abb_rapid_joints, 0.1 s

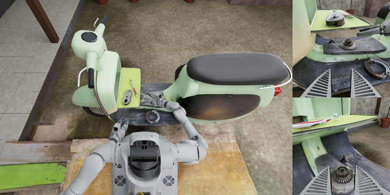R joints -39 -34 -25 -97 25 -22 28, 618 -15 183, 59 70 -39, 76 -65 0, 55. L joints 115 36 -3 -153 -27 22 18, 353 167 203, 84 -22 -50, -25 -97 1, 44. Camera -185 -4 1423, 54 -1 -84, -1 -100 1
T_ROB_R: MoveAbsJ [-39.4,-34.0,-25.5,-97.0,24.6,-22.4,27.5], vmax, fine, tool0;
T_ROB_R: g_MoveTo 54.9;
T_ROB_L: MoveAbsJ [114.9,36.3,-3.4,-152.6,-27.1,22.0,17.8], vmax, fine, tool0;
T_ROB_L: g_MoveTo 44.0;

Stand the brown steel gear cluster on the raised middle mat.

T_ROB_R: MoveAbsJ [-39.3,-34.1,-25.6,-96.9,24.4,-22.8,27.6], vmax, fine, tool0;
T_ROB_R: g_MoveTo 56.4;
T_ROB_L: g_MoveTo 44.5;
